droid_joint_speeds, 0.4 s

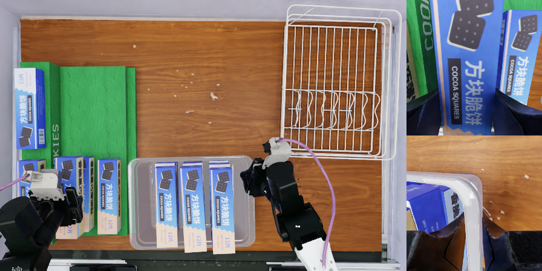R joints 22 94 62 -25 -11 29, 337 -115 105, 44 38 -82, 3 -91 -40, 17. L joints 11 71 57 -47 4 10, 269 354 143, 49 1 -87, 2 -100 0, 52. Camera 452 8 971, -2 0 -100, 2 -100 0

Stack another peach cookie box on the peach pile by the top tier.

[0.00, 0.00, 0.00, 0.00, 0.00, 0.00, 0.99, 0.00, -0.03, -0.15, 0.13, -0.01, -0.02, 0.21]
